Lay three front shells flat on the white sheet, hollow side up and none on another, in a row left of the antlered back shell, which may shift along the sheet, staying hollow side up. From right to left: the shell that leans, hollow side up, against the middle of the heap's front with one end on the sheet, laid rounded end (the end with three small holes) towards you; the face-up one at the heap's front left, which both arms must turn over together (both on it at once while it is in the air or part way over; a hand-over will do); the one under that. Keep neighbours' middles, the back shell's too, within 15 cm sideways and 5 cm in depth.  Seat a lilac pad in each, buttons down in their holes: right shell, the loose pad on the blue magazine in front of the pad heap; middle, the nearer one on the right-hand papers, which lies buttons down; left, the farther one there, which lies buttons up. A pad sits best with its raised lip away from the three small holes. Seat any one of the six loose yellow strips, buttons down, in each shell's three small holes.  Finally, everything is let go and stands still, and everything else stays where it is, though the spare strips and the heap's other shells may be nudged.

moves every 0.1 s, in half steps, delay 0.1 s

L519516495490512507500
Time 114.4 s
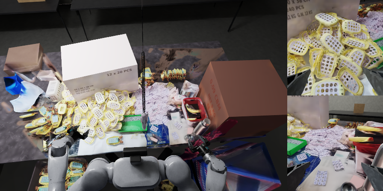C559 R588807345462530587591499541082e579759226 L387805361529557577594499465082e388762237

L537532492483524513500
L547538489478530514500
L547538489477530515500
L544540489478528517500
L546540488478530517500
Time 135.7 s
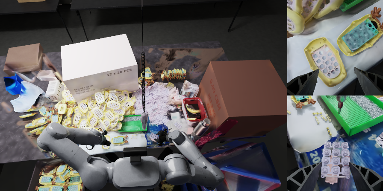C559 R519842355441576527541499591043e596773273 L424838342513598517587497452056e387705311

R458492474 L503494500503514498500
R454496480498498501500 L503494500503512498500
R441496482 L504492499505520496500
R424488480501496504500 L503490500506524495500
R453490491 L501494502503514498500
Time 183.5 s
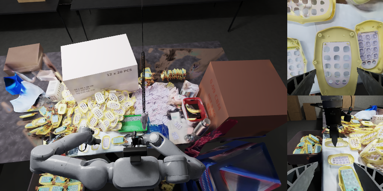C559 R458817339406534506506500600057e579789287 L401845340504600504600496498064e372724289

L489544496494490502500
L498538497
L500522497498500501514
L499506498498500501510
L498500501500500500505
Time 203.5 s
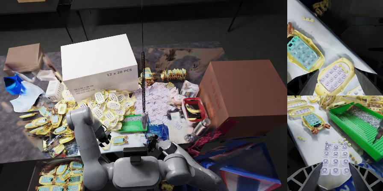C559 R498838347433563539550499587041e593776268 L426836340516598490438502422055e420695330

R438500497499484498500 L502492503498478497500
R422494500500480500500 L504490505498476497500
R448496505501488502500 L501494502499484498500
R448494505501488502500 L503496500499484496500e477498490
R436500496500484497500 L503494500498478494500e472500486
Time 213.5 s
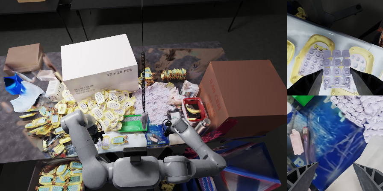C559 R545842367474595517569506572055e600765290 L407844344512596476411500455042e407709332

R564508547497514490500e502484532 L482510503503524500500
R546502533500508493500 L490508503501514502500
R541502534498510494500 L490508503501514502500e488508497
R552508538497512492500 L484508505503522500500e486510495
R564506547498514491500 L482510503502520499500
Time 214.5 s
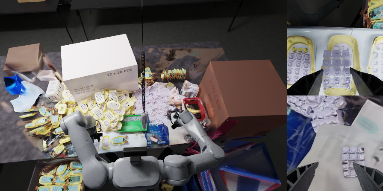C559 R566845382487598515581502559055e599760301 L401848345503597476401500485042e406712332

R519502515500504497500 L496504501500508500500
R516504511499504498500 L497504502502506499500
R513502510 L497502502
R513502507499502498500 L496502501500504500500
R513502507 L496502501
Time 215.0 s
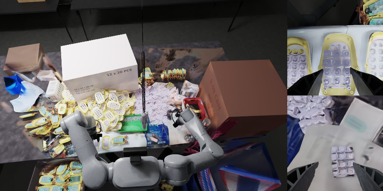C559 R570845385489598515582501557055e599760304 L399848346502597476400500491042e406713332

R512502509500502497500e501488512 L496502501500504500500
R512502509500504497500e500486513
R513500507 L498502501
R511500504
R506502501
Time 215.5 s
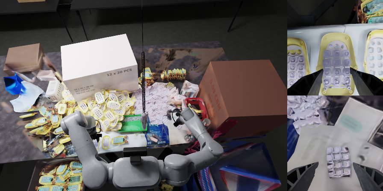C559 R572846387490598515583500555055e599758305 L399849346501597476400500494042e406713332

R506502501
R506502501
R506500501
hold
hold
hold
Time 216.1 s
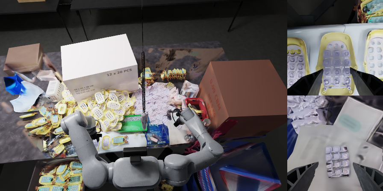C559 R572846387490598515583500555055e599758305 L399849346501597476400500494042e406713332

hold
L499508498
L499514498
L502514499
L501510502501502502500
L500510500
L500512500
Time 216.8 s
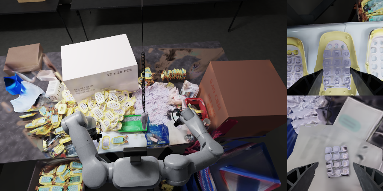C559 R572846387490598515583500555055e599758305 L399851346501597476400499494042e406715333

L500512500
L500508503
hold
hold
hold
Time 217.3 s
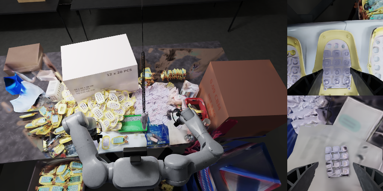C559 R572846387490598515583500555055e599758305 L399853346501597476400499495042e406717333

hold
L500500500500500500514
L500500500500500500506
hold
hold
hold
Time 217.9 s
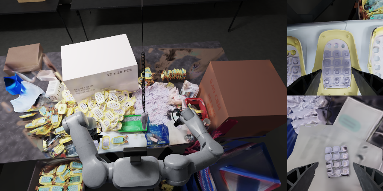C559 R572846387490598515583500555055e599758305 L399853346501597476400499495047e406717333

hold
L500476500
L500452500
L498462501
L497486500
L496498495
L498498497
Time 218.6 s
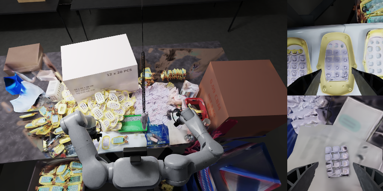C559 R572846387490598515583500555055e599758305 L399847346501597477400499495047e406712332

hold
hold
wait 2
R500514503494494499500 L530492503503500500494
R499528506492488499500 L558484506507500500494
R494532509490486500500 L575480513509504498500
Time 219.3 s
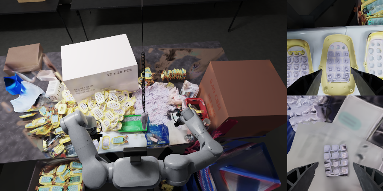C559 R573848387491599512582501558055e598758307 L402846346500597477400499494044e407710332

R496520508496490501500 L550486510
R495514506 L552490508504502499500
R496514501498498501500 L563492510507500500500
R497518500 L577492512509504498500
R497512500 L552494508506504501500
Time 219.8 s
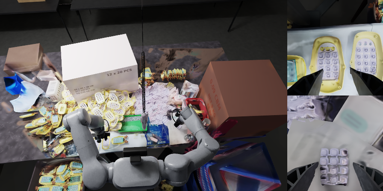C559 R573853388490599509578503562055e595759311 L417843348500599483400500495042e412706333

R494506499500500500494 L553496507506502501500e510498503
R496502498500500500494e500490507 L564500511507502500500e512500506
R496502498498498501488e502488509 L580500509508502497500
R495500496497498500488 L554500504
R496502498498500501488 L554500504504502499500
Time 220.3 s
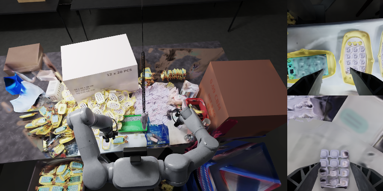C559 R573854388490599508578503562044e594759313 L432843350500599489400500496042e417705334

R496502498500500500491 L564502509507502500500
R499502498500500500492 L579502508507504500500
R500502497500500500494 L552502503
R500502497498500501504 L554502504504502499500
Re500488507 L563502507507502500500
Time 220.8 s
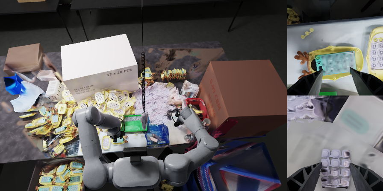C559 R573854388490599509578503562041e594759313 L446843352500600494400500497042e424705337

Re502488506 L580500506507504500500
L554502501
L554504504506502498500e519514508
L563506510507500500500e527518509
L576506507507502500500
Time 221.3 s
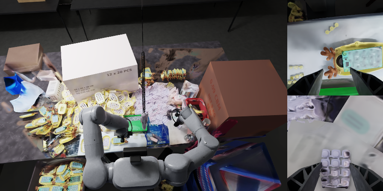C559 R572854388489599508578503562041e595757314 L460843354499600500400499498042e431707339

L556506507507504500500
R500490500 L544508504
R500482500 L539510505503500500500
R500478500 L539510505504500499500
R499478506 L532508503
